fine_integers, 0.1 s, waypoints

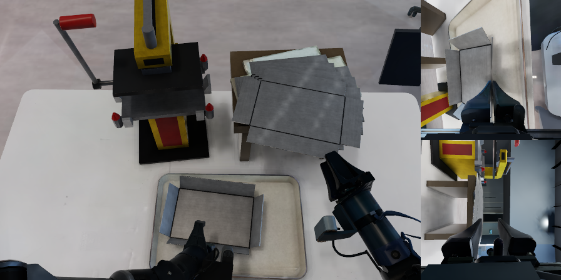R 295 -195 259, 90 43 -1, 1 0 100, 30. L 175 36 56, 47 -32 -82, -85 9 -52, 2. Camera -3 2 878, 49 4 -87, 3 -100 -3
29496,-19540,25923,9740,15361,15249,3045,17463,3587,5634,-18238,21910,-8481,204

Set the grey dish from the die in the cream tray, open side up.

30189,-19040,22897,9592,15185,15243,3006,17161,3563,3881,-18483,22006,-8243,0
